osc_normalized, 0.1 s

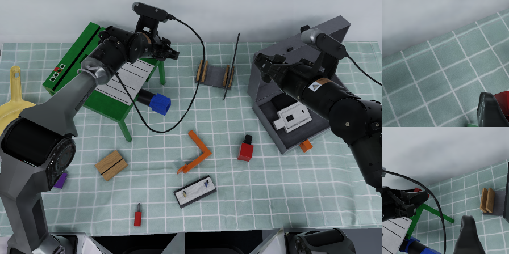R 350 -182 319, 77 38 -52, 3 -83 -55, 52. L 507 54 165, 55 -29 -78, -42 -91 4, 29. Camera 0 2 847, 37 -3 -93, -1 -100 3

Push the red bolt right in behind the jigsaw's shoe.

[0.000, 0.000, 0.000, 0.000, 0.000, 0.000, -0.03, -0.001, -0.003, -0.001, -0.001, -0.002, 0.004, 0.41]
